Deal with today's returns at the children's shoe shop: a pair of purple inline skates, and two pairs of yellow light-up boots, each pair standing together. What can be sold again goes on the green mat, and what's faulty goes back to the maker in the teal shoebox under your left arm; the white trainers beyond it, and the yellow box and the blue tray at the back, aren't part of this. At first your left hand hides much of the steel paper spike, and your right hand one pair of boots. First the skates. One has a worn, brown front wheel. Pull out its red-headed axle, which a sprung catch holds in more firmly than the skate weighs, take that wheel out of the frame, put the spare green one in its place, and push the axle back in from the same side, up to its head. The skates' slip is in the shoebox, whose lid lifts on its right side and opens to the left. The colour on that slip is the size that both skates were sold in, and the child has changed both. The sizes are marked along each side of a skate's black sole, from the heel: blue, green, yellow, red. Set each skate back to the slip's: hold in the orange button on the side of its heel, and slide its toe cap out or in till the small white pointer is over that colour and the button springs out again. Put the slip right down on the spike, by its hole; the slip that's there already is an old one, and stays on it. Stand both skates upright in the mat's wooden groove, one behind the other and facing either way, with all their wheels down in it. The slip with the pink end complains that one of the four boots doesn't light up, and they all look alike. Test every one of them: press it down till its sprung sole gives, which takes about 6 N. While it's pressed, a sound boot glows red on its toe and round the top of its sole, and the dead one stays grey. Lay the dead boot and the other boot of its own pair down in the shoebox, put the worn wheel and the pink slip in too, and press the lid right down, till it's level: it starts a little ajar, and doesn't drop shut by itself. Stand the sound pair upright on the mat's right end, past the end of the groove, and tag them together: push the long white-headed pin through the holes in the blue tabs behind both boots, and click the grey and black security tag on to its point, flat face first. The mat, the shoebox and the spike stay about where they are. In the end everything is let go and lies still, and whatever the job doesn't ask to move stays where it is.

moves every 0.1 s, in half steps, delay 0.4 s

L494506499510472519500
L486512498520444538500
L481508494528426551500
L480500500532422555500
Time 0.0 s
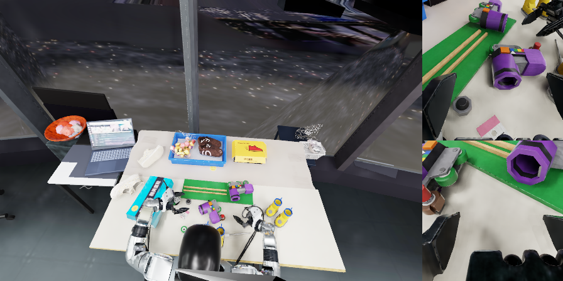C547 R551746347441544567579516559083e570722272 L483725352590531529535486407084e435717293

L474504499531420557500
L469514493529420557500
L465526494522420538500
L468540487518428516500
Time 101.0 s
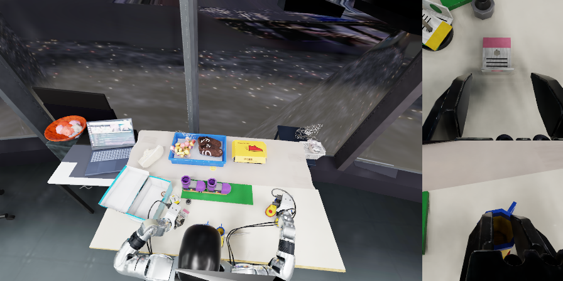C547 R604731358524551582596500472018e579708278 L474744339535576555585499447054e429712287

R490468499514544496536 L503508508
R487484493518568496523 L502500504500500500477
R491494489519584494500 L502500504500500500477
R493494491513558494500 L504500502500500498487
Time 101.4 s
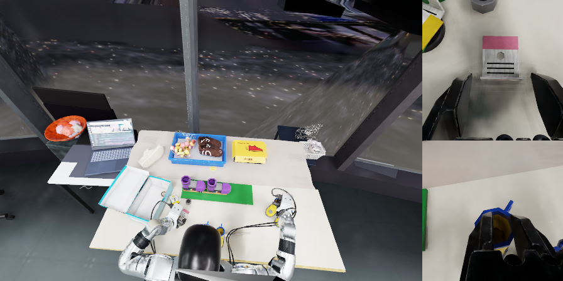C547 R604729357528553580595498469025e578709279 L475752343534577554585499448054e431716288

R499488494507528493500 L504500500500500498494
R502484500503506494500 L504500500500500500494
R491490507 L502500500500500500494
R489492507 L502502500500502500504
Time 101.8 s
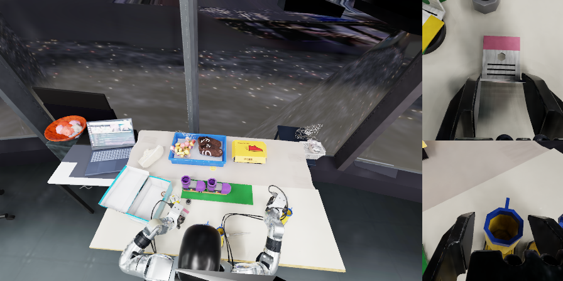C547 R602728356557547568576501435053e570719284 L475752343534577555585500448037e432716288

R489494507
R491496507
R493498507
R494500505
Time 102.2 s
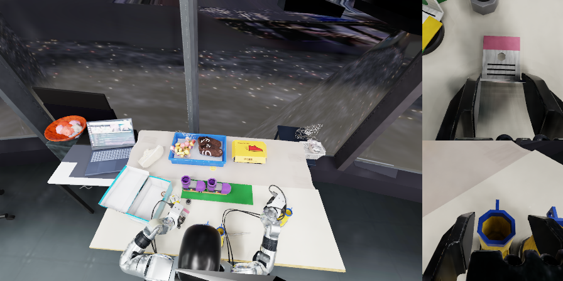C547 R603727355564544563570500429053e567720286 L475752343534577555585499448037e432716288

hold
hold
hold
hold
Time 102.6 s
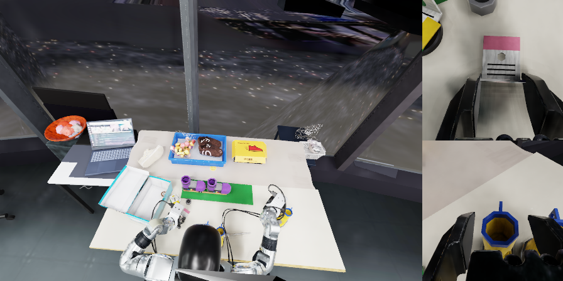C547 R602726355564543564571500429053e567720286 L475752343535576555585499448037e432716288

R502526502 L489466507502500498500
R504550502 L480430516502500496500
R506554501 L466394534505500487500
R508540503 L459382545508502481500
R506520503 L446384552508500479500
R504512500 L444382559509500477500
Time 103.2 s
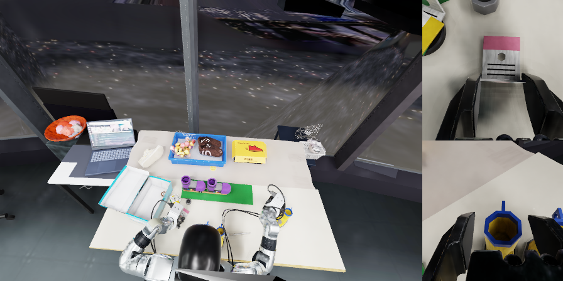C547 R602728356563543565571501430053e567721285 L474750344534577554585500447037e431714289

R502508498498502500460 L424412561507494477500
R502506496498502500460 L404442561505486477500
R502506496498502500460 L388478559504478477500
R502506498498500500460 L376500556502474480500
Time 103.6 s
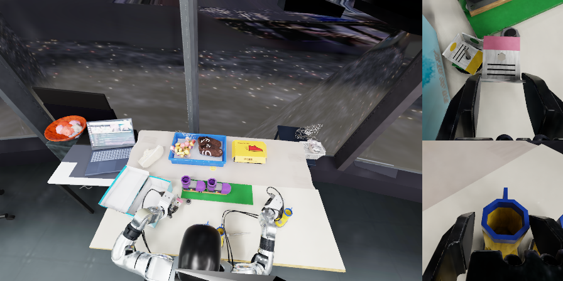C547 R603734357563542565571501430053e566722284 L466732351541572556584494446037e427704292

R502506498498500500460 L397536536497478488500
R502506498 L420558521494480497500
R502506498 L466584498489490505500
R502504498 L494602481483496510500
